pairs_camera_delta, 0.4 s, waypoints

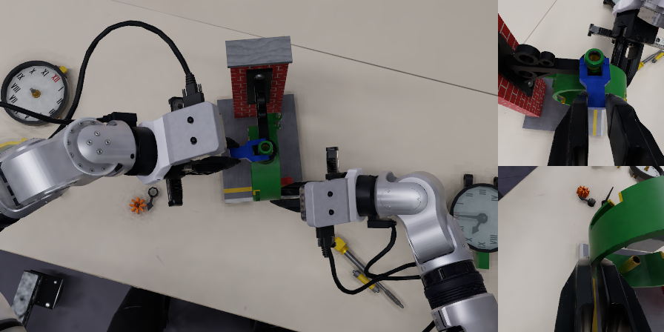R 38 40 768, -88 4 48, -7 -100 -5, 6. L -22 -15 681, 77 0 63, 16 97 -20, 13. Camera 848, 0 -20 -98

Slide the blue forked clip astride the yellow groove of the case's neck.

R: position x=+0 y=+0 z=+0 rotation rx=+0.0 ry=-0.1 rz=+0.1 grip=-6 | L: position x=+6 y=+0 z=+0 rotation rx=-0.7 ry=-0.7 rz=+0.6 grip=-13
